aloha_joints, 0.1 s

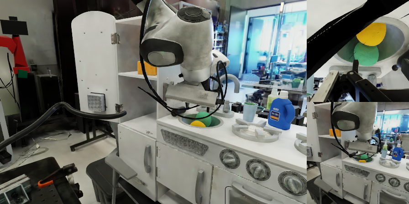R joints -5 32 2 -104 57 156 -78, 753 -23 60, 52 33 -79, -44 89 8, 70. Camera 237 -430 253, 59 76 -26, 79 -62 0
[-0.095, 0.557, 0.030, -1.808, 0.993, 2.728, -1.353, 0.80]

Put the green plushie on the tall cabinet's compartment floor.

[-0.127, 0.635, 0.051, -1.710, 1.019, 2.694, -1.373, 0.80]
